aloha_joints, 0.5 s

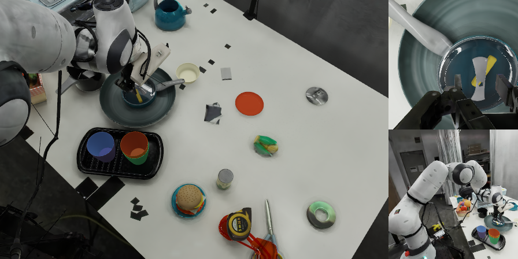R joints -11 50 9 -92 -16 145 -69, 692 -34 63, 5 -5 -100, -97 22 -6, 48. Camera 192 -431 929, 43 17 -88, 39 -92 1
[-0.192, 0.872, 0.165, -1.613, -0.281, 2.531, -1.202, 0.54]

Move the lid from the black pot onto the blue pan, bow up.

[-0.218, 0.733, 0.200, -1.667, -0.252, 2.439, -1.224, 0.55]
